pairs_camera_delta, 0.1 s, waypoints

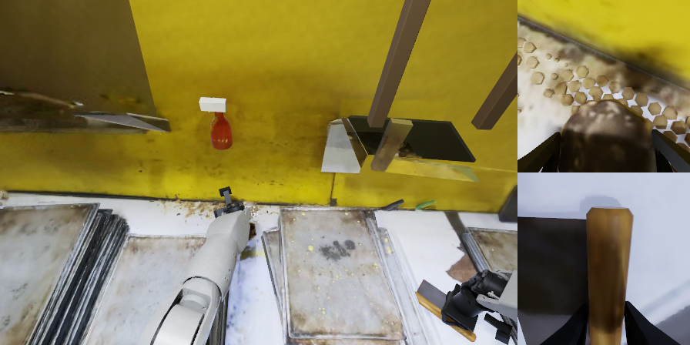R 551 420 745, 2 72 70, -71 50 -50, 29. L -123 168 1041, -24 13 96, 93 -26 27, 71. Base. Camera 858, -2 -71 -70

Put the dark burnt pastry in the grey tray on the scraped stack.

R: position x=+0 y=+1 z=+0 rotation rx=-0.4 ry=+0.4 rz=-0.1 grip=-5 | L: position x=+3 y=+7 z=+1 rotation rx=-0.3 ry=+0.2 rz=-0.4 grip=-5 | base forward=+0 left=+0 turn_left=+0.0
